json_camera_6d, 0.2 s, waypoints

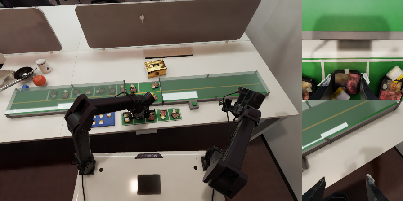R 417 38 809, 26 -7 96, 91 35 -22, 57. L -68 87 950, -3 27 96, 100 -7 5, 42. Camera 866, 1 -54 -84
{"right": {"position": [0.417, 0.038, 0.809], "rotation": [0.321, -0.934, -0.159, 0.911, 0.351, -0.218], "gripper": 0.057}, "left": {"position": [-0.068, 0.087, 0.950], "rotation": [-0.080, -0.960, 0.269, 0.996, -0.068, 0.055], "gripper": 0.042}}

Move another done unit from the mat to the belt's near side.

{"right": {"position": [0.417, 0.038, 0.809], "rotation": [0.321, -0.934, -0.158, 0.911, 0.350, -0.217], "gripper": 0.058}, "left": {"position": [-0.070, 0.063, 0.935], "rotation": [-0.080, -0.960, 0.267, 0.996, -0.068, 0.052], "gripper": 0.029}}
